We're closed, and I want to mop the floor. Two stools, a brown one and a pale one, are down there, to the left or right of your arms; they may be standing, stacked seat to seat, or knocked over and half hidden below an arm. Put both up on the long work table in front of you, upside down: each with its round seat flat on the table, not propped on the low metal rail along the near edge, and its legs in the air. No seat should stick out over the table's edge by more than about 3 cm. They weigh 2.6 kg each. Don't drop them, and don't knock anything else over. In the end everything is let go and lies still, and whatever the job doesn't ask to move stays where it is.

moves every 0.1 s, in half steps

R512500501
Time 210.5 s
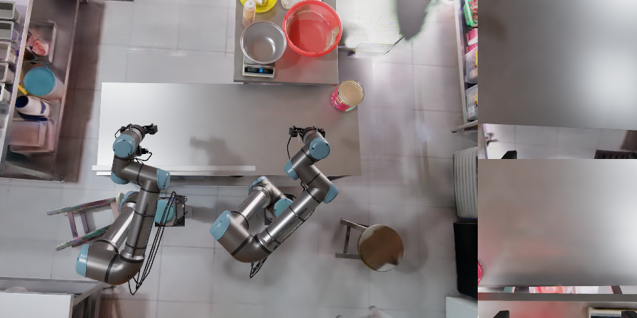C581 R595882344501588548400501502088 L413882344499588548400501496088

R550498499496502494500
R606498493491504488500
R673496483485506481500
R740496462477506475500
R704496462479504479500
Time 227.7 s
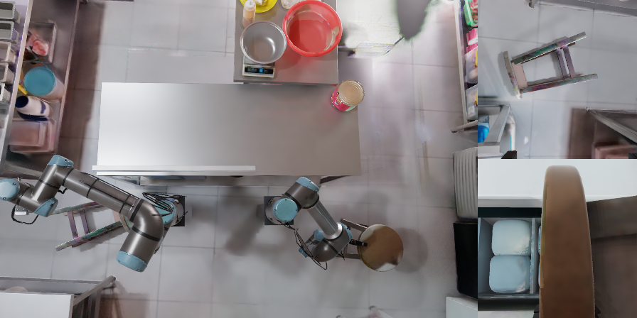C581 R737999195598500480500600500034 L302885267480598499402480499087

R512476497502500508490
R518468495503500512490
R520460495503500514490
R520462495503500514490
R520462495503500516490
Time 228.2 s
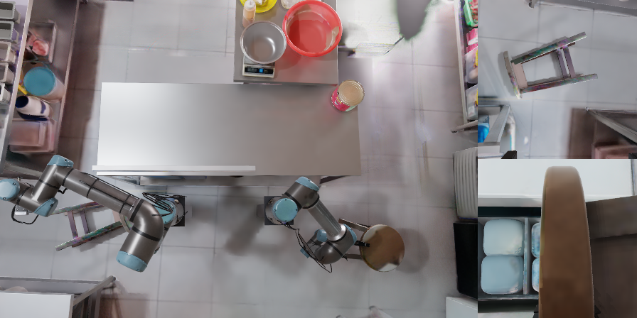C581 R739999194598507480494600502034 L302885267480598499402480499087

R522462493503500518490
R524460493503500518490
R524460493503500518490
R526460493503500520490
R528462493503500520490
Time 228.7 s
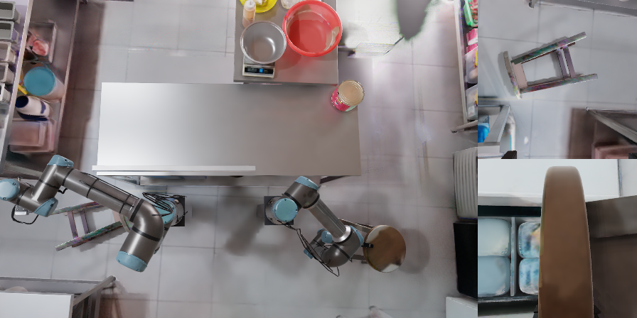C581 R742999193597517481484599504034 L302885267480598499402480499087

R530462494503500522490
R526466493503500520490
R522464495505500524490
R518462497504500530490
R514458497506500534490
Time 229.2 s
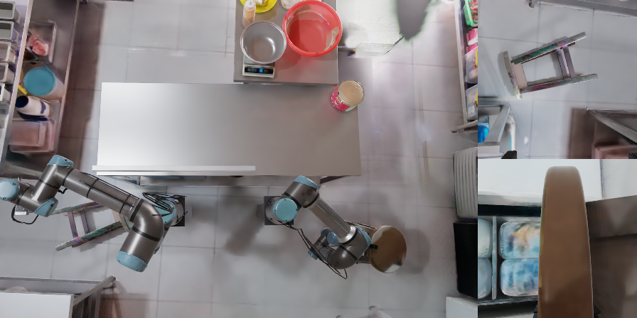C581 R746999193594529481471596506034 L302885267480598499402480499087

R512458497508500542490
R512458497510500549490
R512466497509500555490
R512470497511500559490
R512474499511500561490
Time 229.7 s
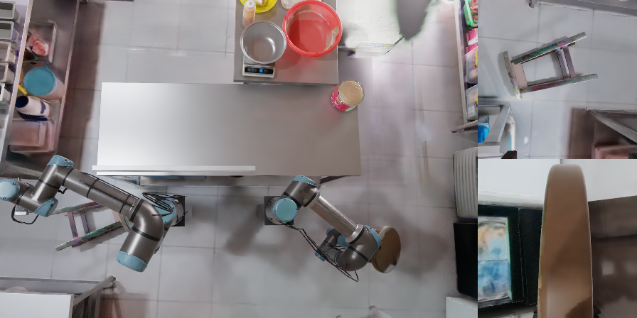C581 R748999192583554483448584511035 L302885267480598499402480499087

R512476499511500561490
R508474498508500546490
R506470498504500532490
R504468498503500518490
R504466498502500508490
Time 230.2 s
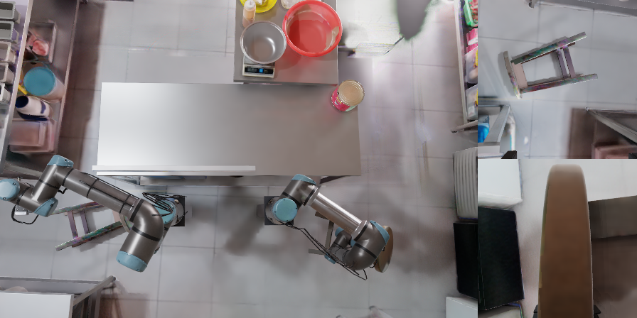C581 R749999192568572486430570515035 L302885267480598499402480499087

R504472498
R504480498
R504486498
R504490498
R504492498
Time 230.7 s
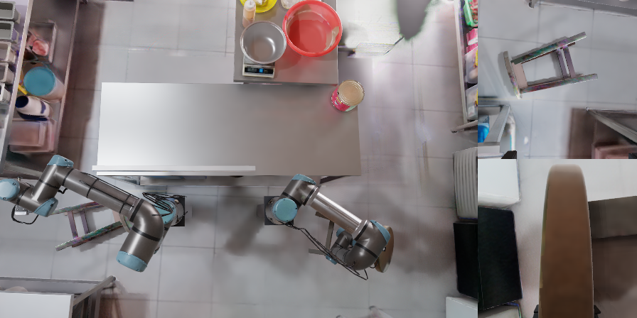C581 R749999192567573486429569515034 L302885267480598499402480499087

R504492498
R504494498
R504494498
R504494496
R504494496
R504494496
R504494496
R504494496
R504494496
R510486497
R526460491
R551420487498504500490
R577368484500508500490
R601312485500512502490
R618254494500514502490
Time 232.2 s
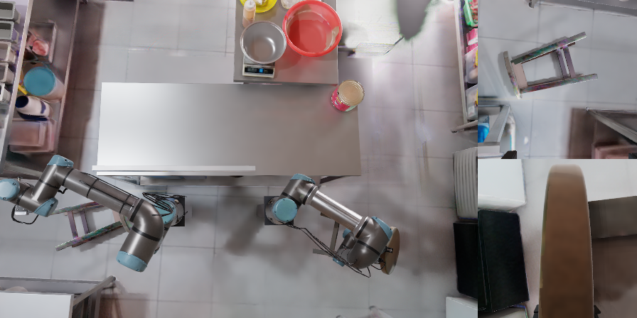C581 R756999191566573485429568517034 L302885267480598499402480499087

R596292497500512502490
R596252511498514500490
R589214528498516500490
R569264525498512500490
R562214543498514498490
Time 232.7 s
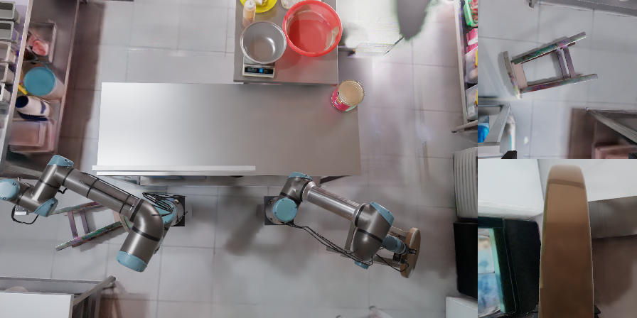C581 R770999193564574480429567522034 L302885267480598499402480499087

R540284536498512498490
R527238555500514500490
R520294543498510498490
R505244562498514498490
R501298550498510498490
